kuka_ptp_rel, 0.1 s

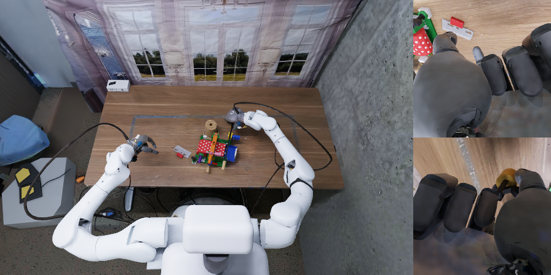R joints -3 -37 -56 -72 -50 27 31, 665 -127 85, 15 -24 -96, -87 -50 -1, 28, tips -65 -142 233, -62 -178 233, -26 -135 139, -12 -143 129, 5 -151 122. L joints 83 71 -23 -132 -6 43 -33, 448 291 181, -18 -41 -89, 82 44 -37, 31, tips -69 148 218, -69 189 219, -32 147 125, -13 153 117, 9 153 118. Camera -107 31 1335, 48 0 -88, 1 -100 1

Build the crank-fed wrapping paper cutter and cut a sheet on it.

R: PTP_REL {A1 -0.16, A2 -0.17, A3 0.05, A4 -0.33, A5 0.04, A6 -0.07, A7 0.05}
R: GRIP(0.0)
L: GRIP(30.2)
